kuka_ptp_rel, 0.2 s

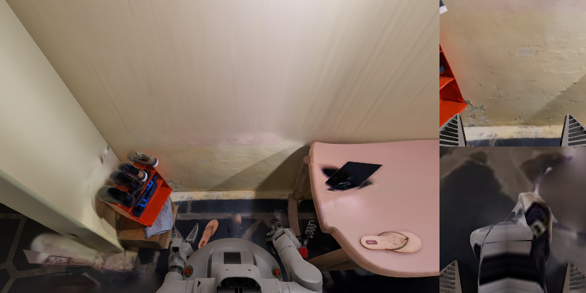R joints 1 4 140 -41 -155 -1 24, 431 -337 25, 23 4 -97, 16 -99 0, 119. L joints 127 -18 -6 -163 5 16 -20, 338 255 548, 93 -1 -36, 0 -100 1, 118. Camera -60 32 1655, 66 3 -75, 2 -100 -3

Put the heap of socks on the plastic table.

R: PTP_REL {A1 -0.70, A2 -0.62, A3 -0.01, A4 1.75, A5 -0.02, A6 -0.73, A7 -0.32}
R: GRIP(120.0)
